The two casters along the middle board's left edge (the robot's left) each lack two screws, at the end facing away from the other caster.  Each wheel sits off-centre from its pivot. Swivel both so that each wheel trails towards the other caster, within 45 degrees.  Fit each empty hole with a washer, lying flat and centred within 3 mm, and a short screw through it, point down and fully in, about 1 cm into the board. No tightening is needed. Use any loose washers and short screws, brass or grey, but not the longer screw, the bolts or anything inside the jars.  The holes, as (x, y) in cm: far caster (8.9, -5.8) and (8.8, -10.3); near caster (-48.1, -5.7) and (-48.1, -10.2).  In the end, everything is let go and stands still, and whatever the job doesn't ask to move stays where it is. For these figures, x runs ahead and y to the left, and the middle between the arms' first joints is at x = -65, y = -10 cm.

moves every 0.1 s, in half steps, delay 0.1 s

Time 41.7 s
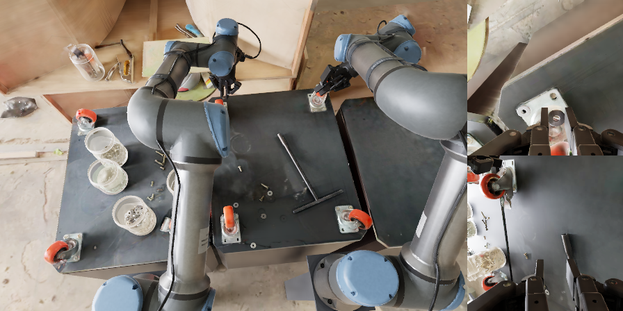C565 R569719416432570478571570507024 L485756438493599485591500458018

L498530501
L499532498
L499534498
L499532498
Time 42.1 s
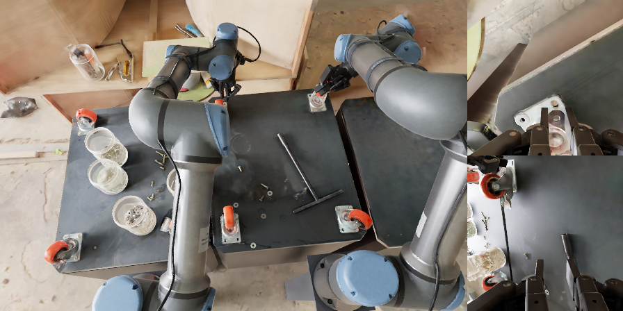C565 R569719416432570478571570507024 L485761438493599485591500458018

L498520501
L498514501
L500512500
L500510500
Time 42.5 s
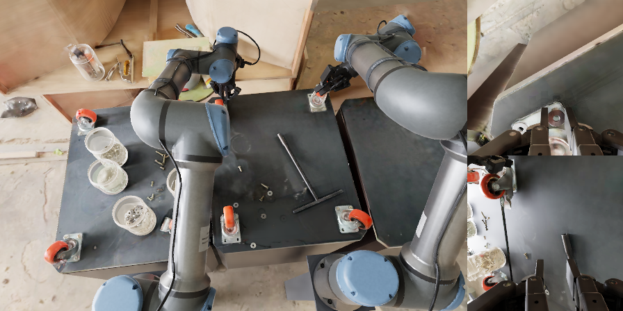C565 R569719416432570478571570507024 L485765438493599485591500458018

L500508500
L499504498
hold
L499502498500502500514
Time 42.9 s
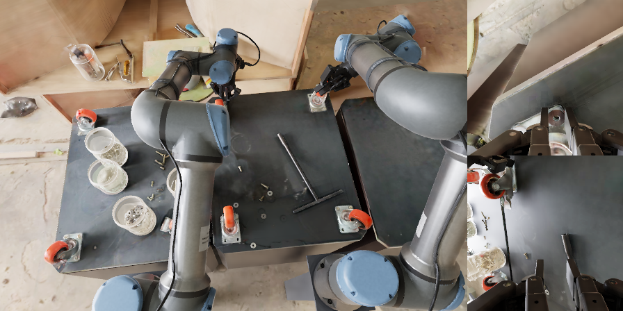C565 R569719416432570478571570507024 L485766438493599485591500458018

L500500500502502499507
L500500500502500499507
hold
L501494502
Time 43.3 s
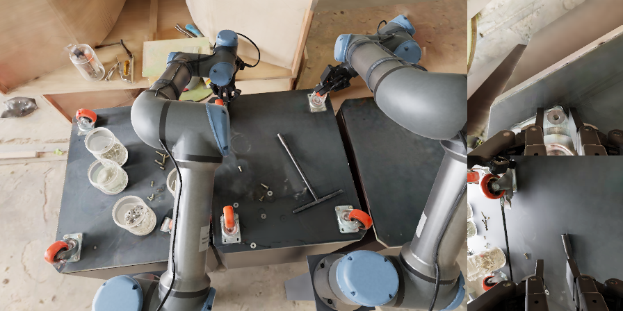C565 R569719416432570478571570507024 L485766438493599486591500458025

L501494502
L501490502
L501486504
L501480504
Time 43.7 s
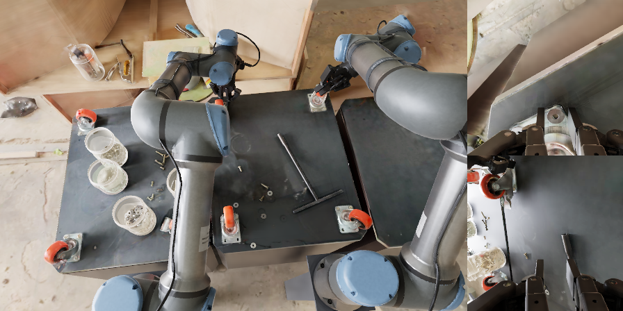C565 R569719416432570478571570507024 L485766438494599486591500458025

L502474506
L501472504
L502472506
L502472506
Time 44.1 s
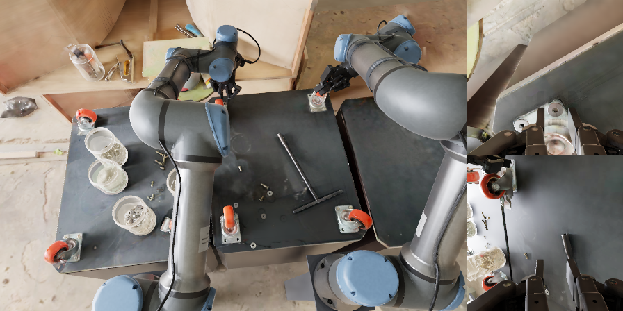C565 R569719416432570478571570507024 L485761438494599486591500458025

L502472506
L503472503
L503472503
L503480503
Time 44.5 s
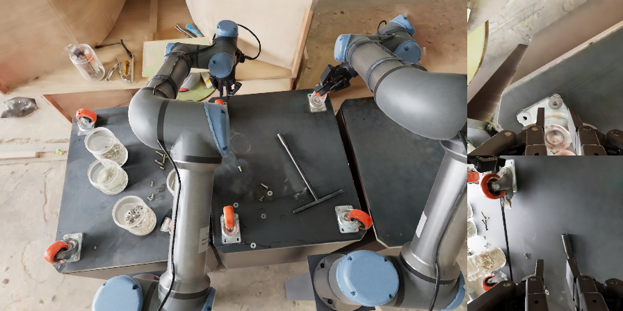C565 R569719416432570478571570507024 L485756439494599486591500458025

L503490503
hold
hold
hold
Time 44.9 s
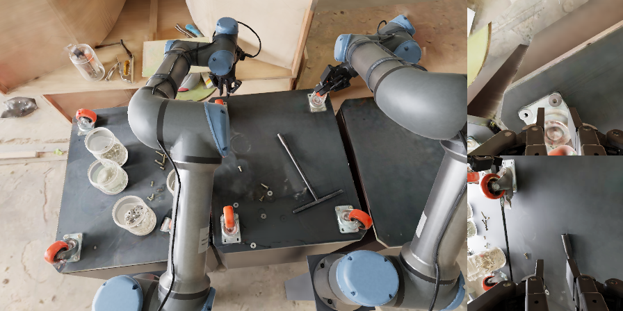C565 R569719416432570478571570507024 L486755440494599486591500458025

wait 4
L505502496500504500500
L518502485499510498500
L535504468499522498500
L553504448500532496500
L569508429502542495500
L579508410502550493500
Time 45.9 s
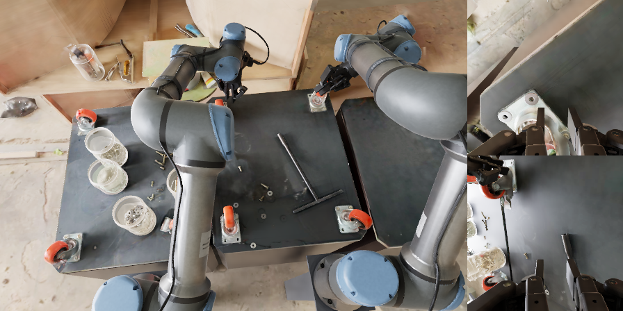C565 R569719416432570478571570507024 L494757431494599487581498442025

L587508390502558493500
L590508370502564493500
L588508353503568492500
L581508337503572490500
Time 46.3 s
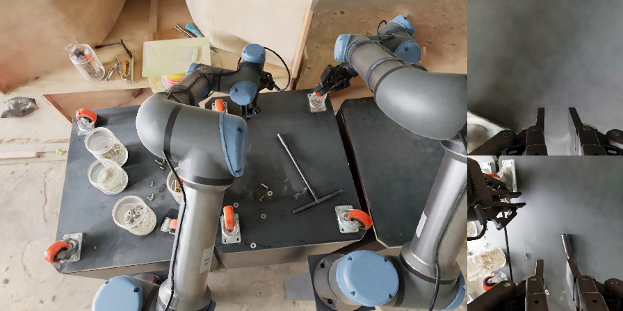C565 R569719416432570478571570507024 L511758408494599491553496415025

L572508323503576490500
L561506312502576493500
L549504308503576492500
L535502305503574492500
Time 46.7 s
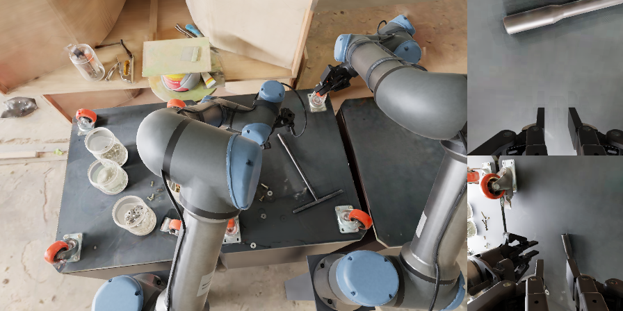C565 R569719416432570478571570507024 L523760374496600495507495400025

L521502308503574492500
L509500315502568495500
L497500328503564497500
L490498343503556497500
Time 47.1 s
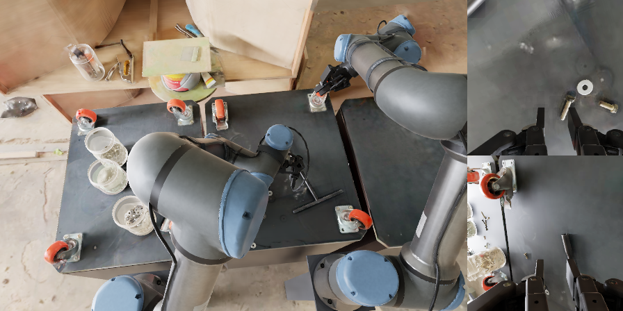C565 R569719416432570478571570507024 L525760344498600498468497405025

L485498365503550497500
L482496391503540497500
L485498420501530497500
L490498450501518497500
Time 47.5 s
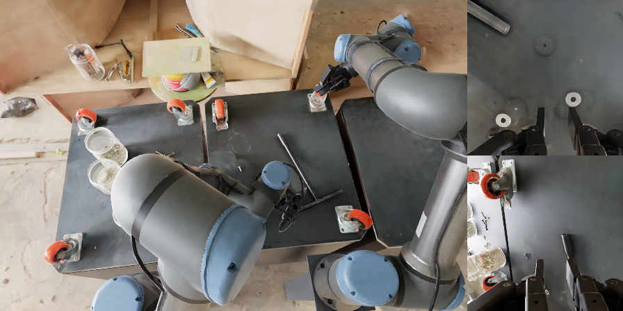C565 R569719416432570478571570507024 L522760319500600500439500421025

L496500478500508500500
L498500494
hold
hold
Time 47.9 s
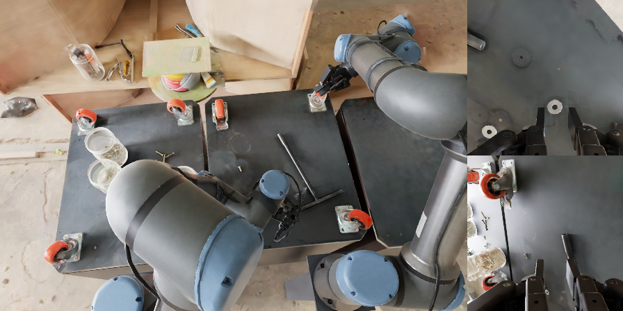C565 R569719416432570478571570507024 L522759316500600500436500423025

hold
L498508501500500500522
L500516500500500500522
L500524500500500500521
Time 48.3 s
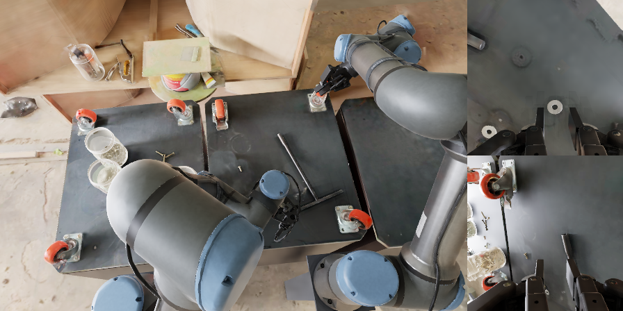C565 R569719416432570478571570507024 L522761316500600500436500423038

L499524498500500500508
L499522498
L499522498
L500514500
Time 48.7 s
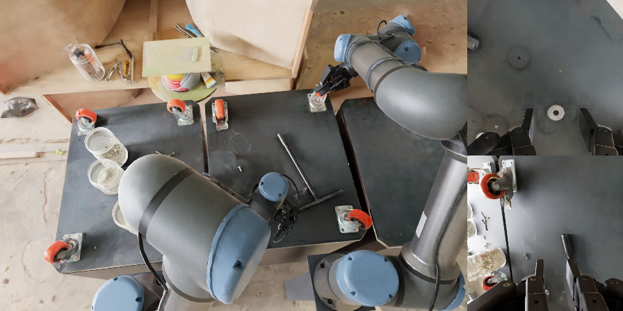C565 R569719416432570478571570507024 L522765316500600500436500423047

L500512500
L500510500
L500510500
L500506500
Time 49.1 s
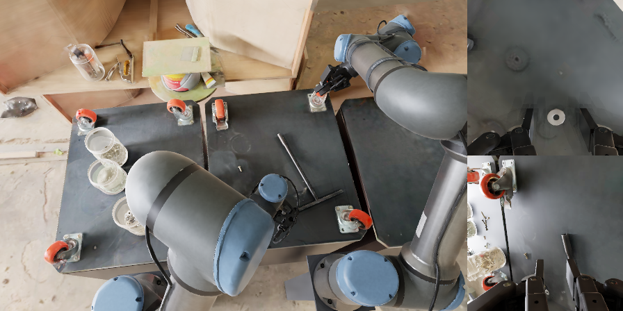C565 R569719416432570478571570507024 L522766316500600500436500423047

hold
hold
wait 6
L500500500500500500460
L500500500500500500460
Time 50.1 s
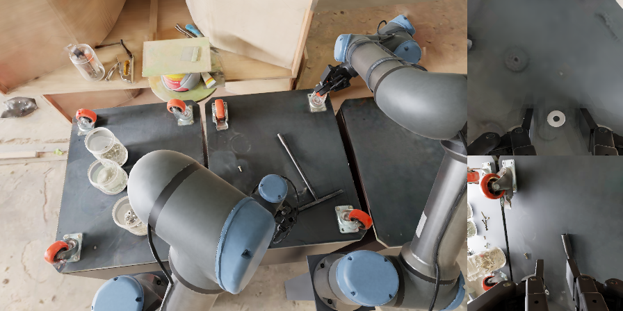C565 R569719416432570478571570507024 L522767316500600500436500423045

L500500500500500500460
L500500500500500500471
L500500500500500500482
L500500500500500500482
